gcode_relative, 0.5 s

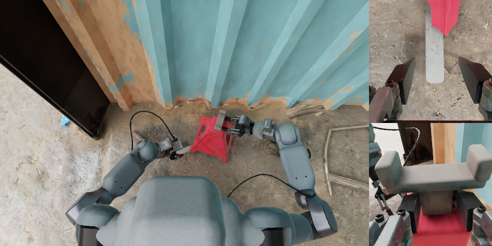R 442 -158 285, 27 90 -34, 95 -30 -3, 39. L 364 16 44, 20 -50 -84, -92 -38 1, 51. Camera 46 -10 1537, 30 1 -95, 1 -100 0

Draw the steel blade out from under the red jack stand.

T1 G91 G1 X0.3 Y0.3 Z1.1 A0.2 B0.1 C0.1 S0.0
T2 G91 G1 X0.1 Y0.2 Z0.2 A0.0 B0.0 C0.0 S51.0
